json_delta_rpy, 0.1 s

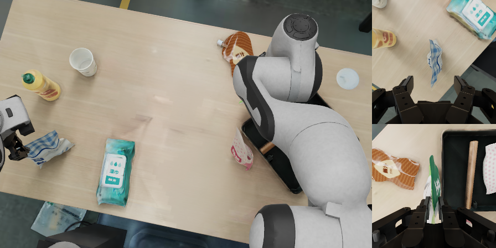R 630 -208 213, -4 -4 -100, -64 -76 6, 14. L 318 414 273, 0 0 -100, -78 -63 0, 66. Camera 258 -43 1300, 18 4 -98, 22 -98 0

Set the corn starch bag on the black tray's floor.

{"right": {"position": {"x": -3.3, "y": -12.4, "z": -0.2}, "rotation": {"roll": 0.0, "pitch": 0.1, "yaw": 1.5}, "grip": 0.00}}
